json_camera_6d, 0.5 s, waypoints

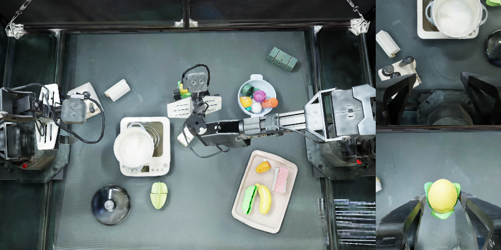R -5 -109 934, -23 -62 75, 97 -16 17, 43. L -287 -1 807, 35 20 92, 2 98 -22, 61. Camera 994, 0 -23 -97
{"right": {"position": [-0.005, -0.109, 0.934], "rotation": [-0.011, -0.768, -0.641, 0.973, -0.155, 0.169], "gripper": 0.043}, "left": {"position": [-0.287, -0.001, 0.807], "rotation": [0.936, -0.098, -0.338, 0.023, 0.976, -0.219], "gripper": 0.061}}

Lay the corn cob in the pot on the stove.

{"right": {"position": [-0.065, -0.047, 0.897], "rotation": [0.384, -0.890, -0.245, 0.920, 0.347, 0.184], "gripper": 0.000}, "left": {"position": [-0.287, -0.001, 0.807], "rotation": [0.936, -0.095, -0.338, 0.021, 0.976, -0.217], "gripper": 0.061}}
